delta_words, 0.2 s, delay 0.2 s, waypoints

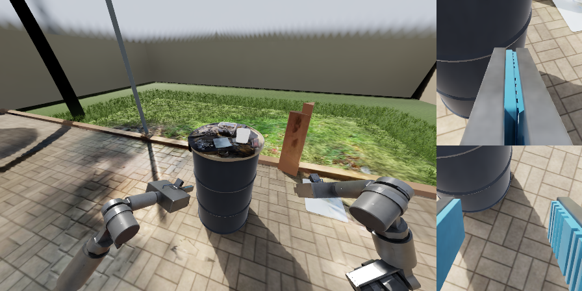R 343 450 386, -1 76 65, 100 -1 4, 44. L -121 497 431, 50 53 68, 81 -2 -58, 0. Base. Camera 555, 0 53 85, 100 -1 0

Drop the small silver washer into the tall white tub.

R left 7 up 38 near 9 ccw 1 open 1 L right 44 up 43 away 3 tipaway 3 cw 9 tipright 1 B500500500
